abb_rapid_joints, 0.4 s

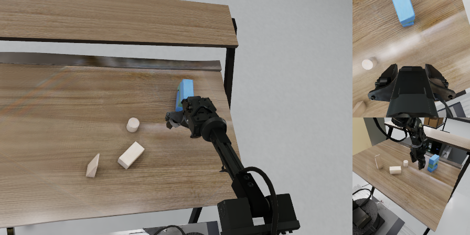R joints 1 -1 29 -7 53 28, 291 -14 100, 15 -11 -98, -43 -90 3, 52. Camera -2 249 797, 40 -31 -86, -13 -95 28
MoveAbsJ [0.5,-1.5,29.3,-6.8,52.6,28.3], vmax, fine, tool0;
g_MoveTo 51.8;

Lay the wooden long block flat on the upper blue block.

MoveAbsJ [12.6,0.0,32.1,-6.4,52.9,48.7], vmax, fine, tool0;
